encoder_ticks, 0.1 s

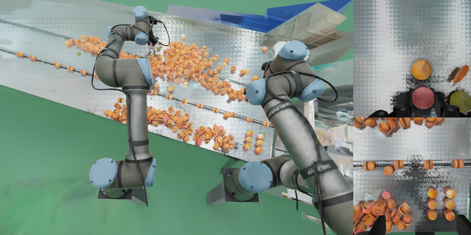R joints -75 -63 -120 -87 91 33, 322 -350 243, 0 0 -100, -29 -96 0, 88. L joints -86 -150 -46 -58 85 20, 924 205 31, 30 -10 -95, -30 -95 0, 30. Camera -163 15 999, 47 0 -88, 2 -100 1
1200,1327,682,1055,3087,2418,88,1065,340,1527,1388,3013,2277,30

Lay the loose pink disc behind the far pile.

1200,1327,682,1055,3087,2418,88,1066,335,1521,1397,3013,2278,44
